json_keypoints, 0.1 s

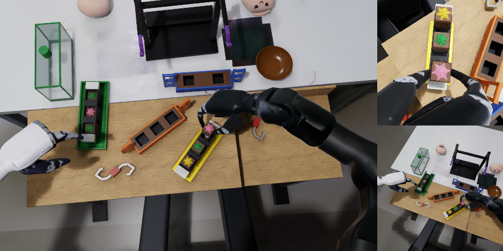R 426 -47 103, -40 31 -86, 56 83 3, 26, tips -3 95 168, -4 140 185, -15 93 120, -33 96 122, -55 97 120. L 372 265 228, -7 -59 -81, 72 -59 37, 51, tips -1 103 160, -1 176 166, 8 104 106, 27 105 107, 46 109 109. Camera 223 20 1014, 23 -2 -97, -7 -100 0
{"right": {"points": [474.8, -84.0, 206.4, 413.6, -66.3, 102.2, 439.3, -28.3, 103.6], "thumb": [-3.4, 94.6, 168.2], "index": [-4.2, 139.6, 184.7], "middle": [-15.5, 92.9, 119.8], "ring": [-33.3, 95.6, 122.2], "little": [-54.7, 96.6, 119.5]}, "left": {"points": [380.4, 335.2, 325.2, 397.1, 243.8, 241.4, 346.0, 286.0, 215.4], "thumb": [-1.2, 102.7, 160.3], "index": [-1.3, 176.3, 166.2], "middle": [8.4, 103.6, 106.1], "ring": [27.1, 104.8, 106.8], "little": [45.7, 109.1, 109.4]}}

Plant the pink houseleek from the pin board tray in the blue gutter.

{"right": {"points": [496.1, -84.1, 218.2, 446.3, -48.8, 114.4, 459.6, -33.8, 115.0], "thumb": [-3.4, 94.4, 168.3], "middle": [-15.5, 93.0, 119.8]}, "left": {"points": [380.4, 335.3, 325.3, 399.2, 242.2, 242.5, 344.1, 287.7, 214.4], "thumb": [-1.2, 103.5, 160.1], "index": [-1.2, 176.0, 166.3]}}
